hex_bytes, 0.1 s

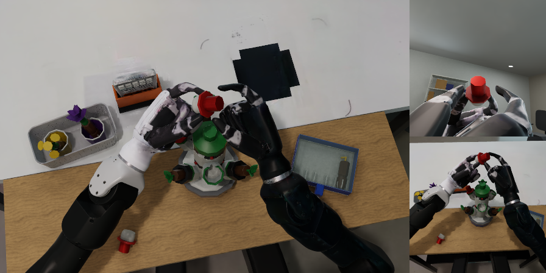R 24 645 288, -78 -63 7, 18 -11 98, 45, tips 1 89 169, 0 150 180, -12 94 122, -29 102 125, -46 105 121. L -8 653 294, 79 -59 -16, 12 -10 99, 29, tips -2 105 158, -3 159 162, 11 110 106, 31 106 108, 49 108 108. Camera 1005, 0 94 35, 100 0 0

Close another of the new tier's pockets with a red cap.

80280382480080080086E800800800800800800800800800800800800800800800800800800800800800FFF800800800800800800800800800800800800800800800
